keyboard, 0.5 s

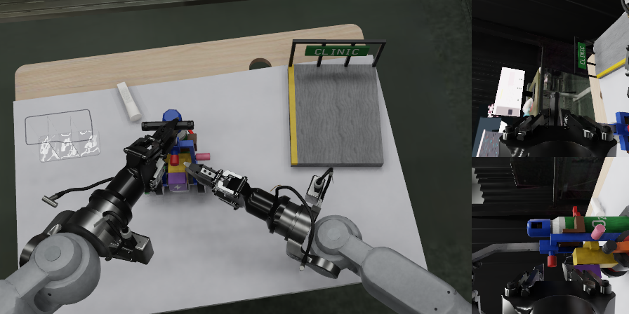R -83 1115 392, -89 0 46, 0 100 0, 29. L -98 964 413, 47 27 84, 5 94 -33, 15. Camera 1270, 0 94 35, 100 0 0

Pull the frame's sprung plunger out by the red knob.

R> x1 L> f2 i1 x15
